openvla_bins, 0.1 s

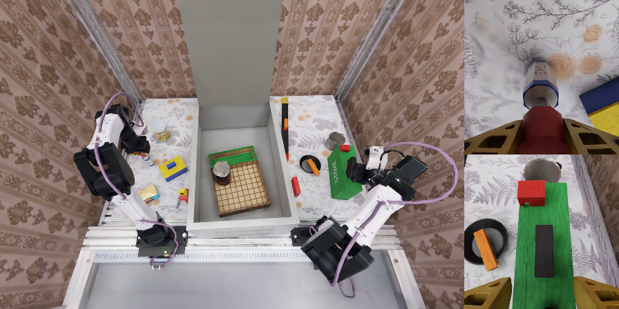R 464 49 728, 10 -26 96, 99 10 -8, 44. L -396 -8 874, 4 49 87, 100 -5 -1, 26. Camera 845, -3 -50 -87

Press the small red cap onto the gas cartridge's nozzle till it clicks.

128 128 128 128 128 128 119 128 128 128 128 128 128 0
